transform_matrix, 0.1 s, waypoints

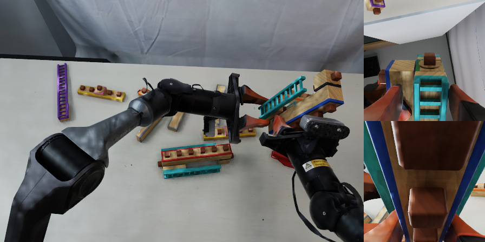R 347 -223 235, 95 13 -28, 4 -96 -29, 31. L 380 -176 223, 4 -97 -26, 98 -2 21, 44. Camera -7 -9 758, 55 3 -83, 5 -100 0
right matrix: 0.308 0.045 0.950 0.347 -0.259 -0.957 0.129 -0.223 0.915 -0.286 -0.283 0.235; gripper: 0.031
left matrix: 0.210 0.977 0.040 0.380 0.258 -0.016 -0.966 -0.176 -0.943 0.214 -0.255 0.223; gripper: 0.044

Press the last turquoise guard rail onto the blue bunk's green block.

right matrix: 0.319 0.057 0.946 0.346 -0.255 -0.956 0.144 -0.218 0.913 -0.287 -0.291 0.234; gripper: 0.000
left matrix: 0.214 0.975 0.053 0.383 0.262 -0.005 -0.965 -0.176 -0.941 0.220 -0.257 0.222; gripper: 0.045
